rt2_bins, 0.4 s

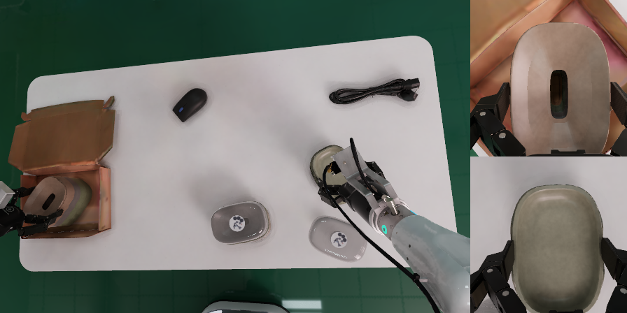R 528 -318 77, 40 23 -89, 50 -87 0, 87. L 451 426 97, 36 -25 -90, -57 -82 0, 97. Camera 456 -200 894, 13 16 -98, 2 -99 -16

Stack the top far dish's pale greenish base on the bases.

0 128 127 116 127 129 128 0 130 129 143 128 128 128 0
